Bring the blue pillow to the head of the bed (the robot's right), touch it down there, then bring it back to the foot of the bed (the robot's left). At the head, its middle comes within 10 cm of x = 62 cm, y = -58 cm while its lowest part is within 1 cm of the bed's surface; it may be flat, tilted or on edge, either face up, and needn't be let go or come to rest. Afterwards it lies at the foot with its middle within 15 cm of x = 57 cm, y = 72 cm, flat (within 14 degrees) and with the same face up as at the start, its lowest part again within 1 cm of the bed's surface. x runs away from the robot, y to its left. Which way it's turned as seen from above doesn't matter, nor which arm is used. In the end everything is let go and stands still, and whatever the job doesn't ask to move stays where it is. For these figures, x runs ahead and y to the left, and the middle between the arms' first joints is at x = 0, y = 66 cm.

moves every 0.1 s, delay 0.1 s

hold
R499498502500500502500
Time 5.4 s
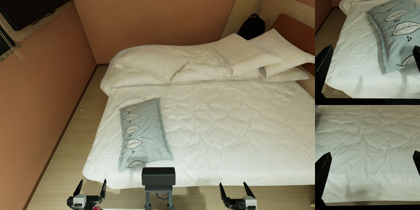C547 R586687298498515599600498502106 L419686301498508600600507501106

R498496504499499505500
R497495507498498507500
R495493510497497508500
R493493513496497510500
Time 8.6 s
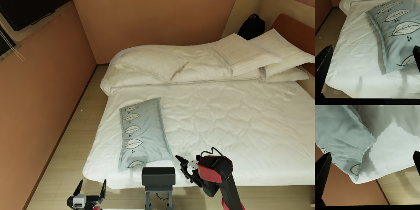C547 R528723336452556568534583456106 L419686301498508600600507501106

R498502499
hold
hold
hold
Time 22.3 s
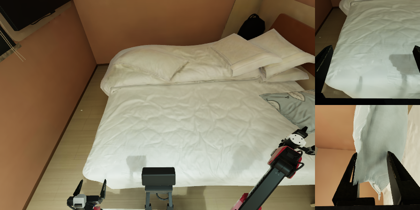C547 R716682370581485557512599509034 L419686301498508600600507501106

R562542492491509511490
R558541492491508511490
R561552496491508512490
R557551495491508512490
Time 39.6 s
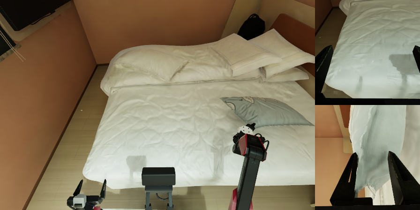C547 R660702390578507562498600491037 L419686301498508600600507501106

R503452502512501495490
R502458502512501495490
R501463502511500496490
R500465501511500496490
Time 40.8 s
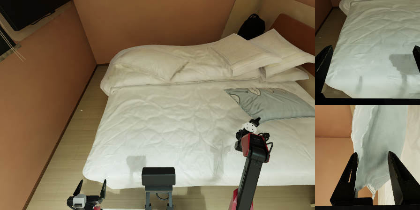C547 R660687391578495562504600502037 L419686301498508600600507501106

R500506500
R500505500
R500503500
hold
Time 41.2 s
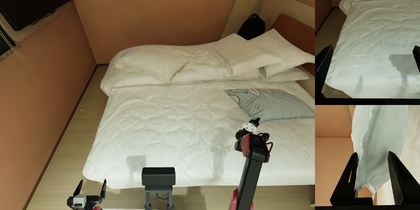C547 R661688391578496562504600501037 L419686301498508600600507501106

hold
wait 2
R495498500500498500490
R490497499500495500490
R482494499501491499490
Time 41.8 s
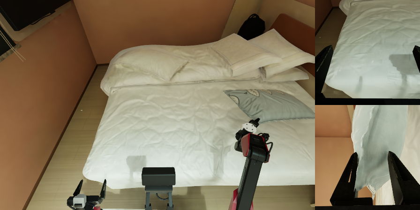C547 R660690390577498563503600500037 L419686301498508600600507501106

R476488498502489499490
R471482497504488499490
R468479497504487499490
R467478497505485499490
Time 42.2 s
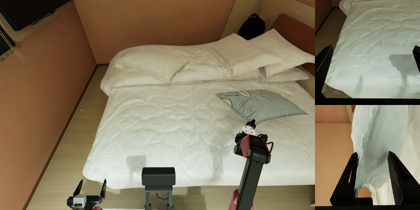C547 R652691390567501574502600498037 L419686301498508600600507501106

R467479497504485499490
R469480496503486499490
R470481496502487499490
R470482496502487499490
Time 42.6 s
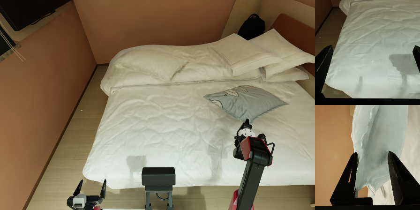C547 R640688389550502586501600498037 L419686301498508600600507501106

R469481496503487500490
R469481496503486500490
R468482496503485499490
R469482496503486499490
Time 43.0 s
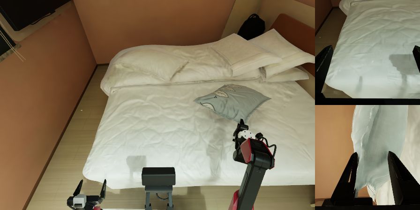C547 R629686388533504594499600496037 L419686301498508600600507501106

R470483496503487499490
R470483496504487499490
R470485496503486499490
R469486497503485499490
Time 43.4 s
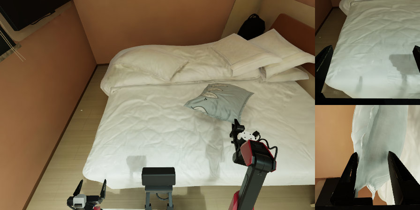C547 R618684386515505599499600495037 L419686301498508600600507501106

R469486497504485499490
R469487496503486499490
R470489496503486499490
R470489496503486499490
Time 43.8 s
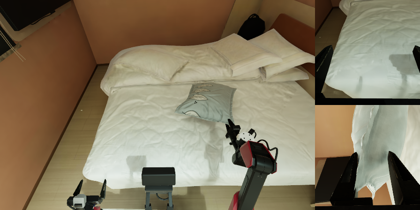C547 R606683385495505600499600495037 L419686301498508600600507501106

R470491497503486499490
R470492497503486499490
R470493496503486499490
R469494496503486499490
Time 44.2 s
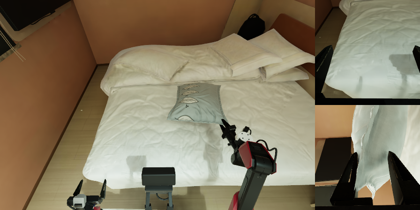C547 R596681384476504597499600496037 L419686301498508600600507501106

R469494496503486499490
R469494496503485499490
R469495497503485499490
R470497498503485499490
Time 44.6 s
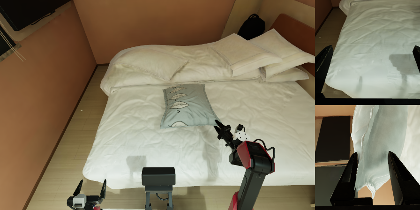C547 R584681382457503590499600497037 L419686301498508600600507501106

R470500498502486500490
R470503498501486500490
R469505498501486500490
R467505497501485500490
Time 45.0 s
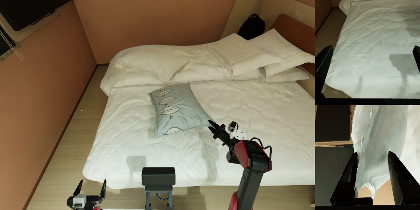C547 R574679381441500581500600499037 L419686301498508600600507501106

R467506497500485500490
R465508497500485500490
R464511497500486500490
R466521497498489499490
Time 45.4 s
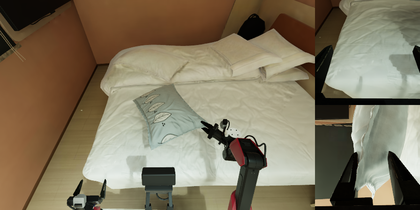C547 R562680379426499567500600501037 L419686301498508600600507501106

R469530497496491498490
R478539498495494496490
R485545499494497496490
R492549499493499495490
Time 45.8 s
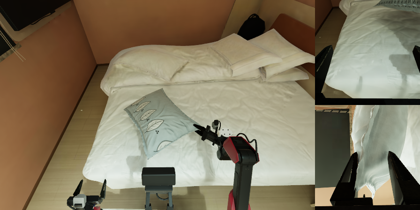C547 R552688378420502559503600500037 L419686301498508600600507501106

R496551498493499495490
R499550496493499495490
R500550494492499495490
R502551492492499495490
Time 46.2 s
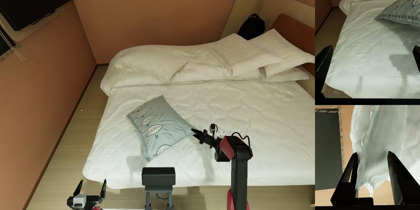C547 R552701378420509559509600498036 L419686301498508600600507501106

R503556490489499495490
R503549490488499497490
R502545490488500498490
R502543490489500497490
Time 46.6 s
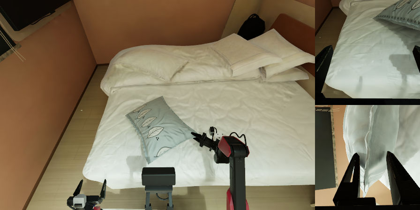C547 R553710378420513559514599497033 L419686301498508600600507501106

R502542490490499497490
R502541489489500498490
R502537490488500499490
R501536489488500499490
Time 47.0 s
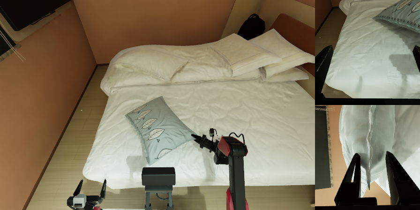C547 R554715377421515559517598498031 L419686301498508600600507501106

R500534489488500499490
R500535489488500499490
R500536489488500499490
R501536488488500499490
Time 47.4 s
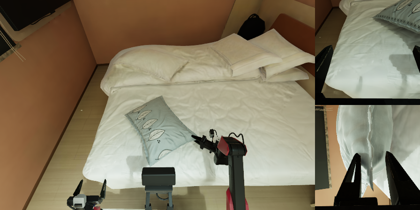C547 R555718377421516559518598497031 L419686301498508600600507501106

R501536488488500499490
R500533488488500499490
R499530489488500500490
R499528489488500500490
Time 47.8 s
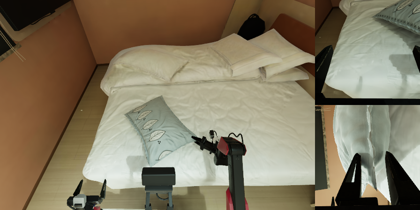C547 R555721377421518559520598497030 L419686301498508600600507501106

R499527489489500500490
R499527489489500500490
R499526489489500500490
R499522490490500500490
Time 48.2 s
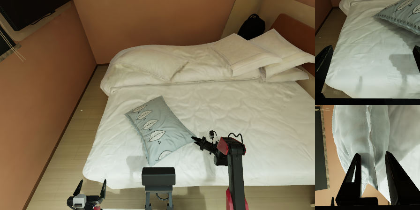C547 R555722377421519559520598496030 L419686301498508600600507501106

R499517492491500500490
R500511495494500500490
R500505498
hold
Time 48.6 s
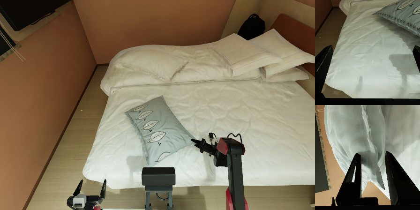C547 R555727375421523557520597488030 L419686301498508600600507501106

hold
hold
hold
hold
R500499500501500500540
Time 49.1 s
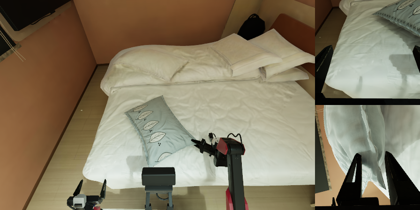C547 R555727374421524557520597487029 L419686301498508600600507501106

R500499500501500500540
R500499501501500500540
R499497501502499500525
R499497501502499500510
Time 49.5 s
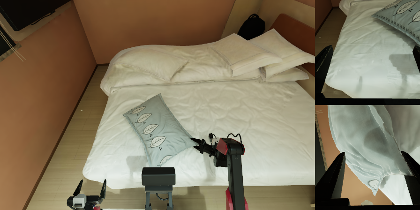C547 R555728374422524557520597485073 L419686301498508600600507501106

R500498501
R500498501
R500498501
R500498501
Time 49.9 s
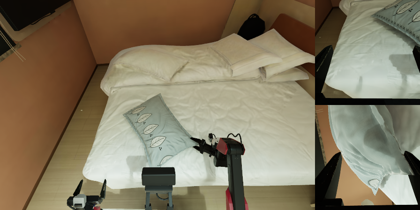C547 R555728374421524557519597486079 L419686301498508600600507501106

R511498493500500500523
R522497485500500500523
R532494481500502500515
R533491481
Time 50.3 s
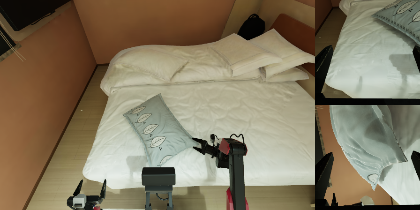C547 R559727370420523555519597487102 L419686301498508600600507501106

R529489483
R519492490
R522483487
R527473480
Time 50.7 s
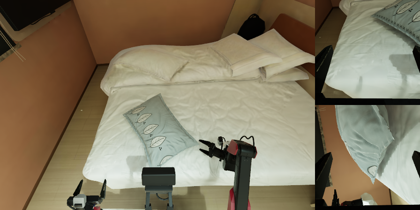C547 R568724365421523556519597488104 L419686301498508600600507501106

R523476487
R512484497
R502495499
R500501497
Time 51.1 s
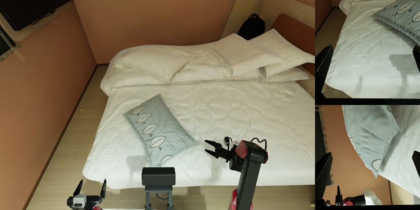C547 R574717361421523557520597488104 L419686301498508600600507501106

R499502498
R499502498
R500502498
hold
hold
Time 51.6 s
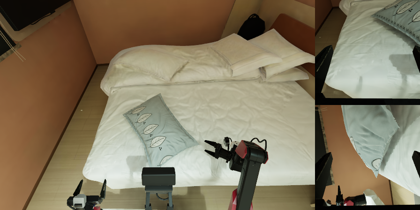C547 R574717361421523557519597487104 L419686301498508600600507501106

hold
hold
hold
hold
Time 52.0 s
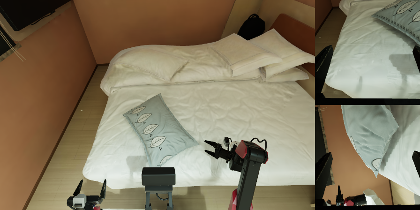C547 R574718361421523557519597487104 L419686301498508600600507501106

hold
hold
hold
hold
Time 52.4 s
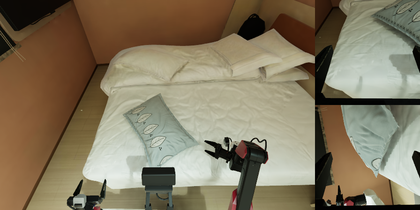C547 R574718361421523557519597487104 L419686301498508600600507501106

hold
hold
hold
hold
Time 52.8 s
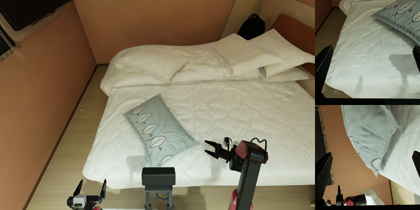C547 R574718361421523557519597487104 L419686301498508600600507501106

done
